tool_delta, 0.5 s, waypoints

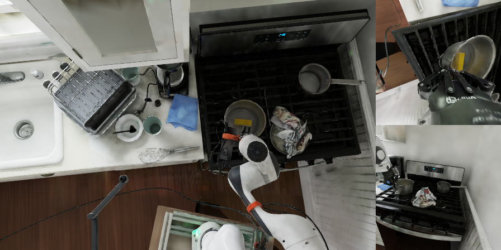R 250 1225 151, 5 97 25, 17 -25 95, 7. Camera 1350, 0 98 17, 100 0 0

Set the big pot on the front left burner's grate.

R478472503495500501494
